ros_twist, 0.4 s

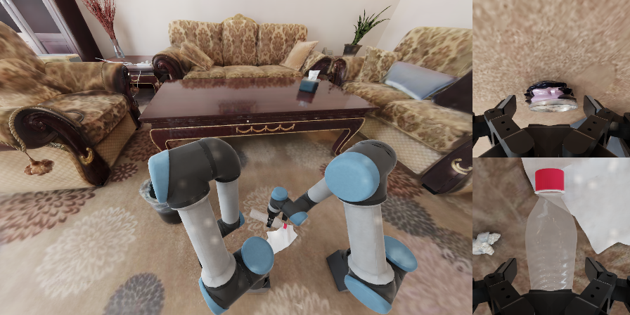R 274 102 39, 0 0 -100, -91 41 0, 85. L 53 427 30, -39 -31 -87, 62 -79 0, 85. Camera -164 341 970, 74 -2 -67, -1 -100 2

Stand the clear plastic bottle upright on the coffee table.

right_twist: {linear: {x: -0.001, y: 0.000, z: 0.002}, angular: {x: 0.00, y: 0.00, z: 0.00}}
right_gripper: {position: 0.056}
left_twist: {linear: {x: 0.000, y: 0.001, z: 0.003}, angular: {x: 0.00, y: -0.01, z: 0.00}}
left_gripper: {position: 0.063}
